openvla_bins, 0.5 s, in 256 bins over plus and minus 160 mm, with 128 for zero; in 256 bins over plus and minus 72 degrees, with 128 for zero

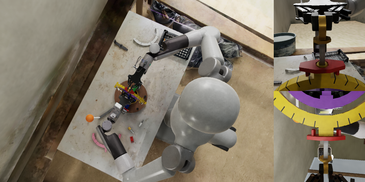R -39 -17 1056, -53 85 4, 84 53 -6, 8. L -47 14 1202, 51 -77 37, 85 53 -7, 14. Camera 1434, 0 -13 -99

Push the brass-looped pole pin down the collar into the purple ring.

128 129 137 128 128 128 0 128 128 128 128 128 128 0
